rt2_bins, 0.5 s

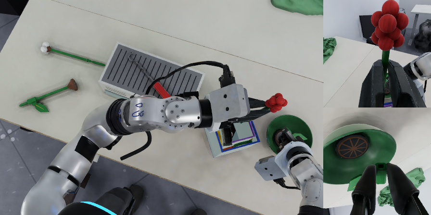R 381 -245 77, 52 18 -83, 31 87 38, 13. L 340 -130 308, 54 -83 -14, -84 -53 -6, 7. Camera 135 -28 827, 24 11 -96, 44 -90 0

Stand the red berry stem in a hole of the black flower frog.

0 130 127 122 131 126 124 255 127 128 128 128 128 128 255
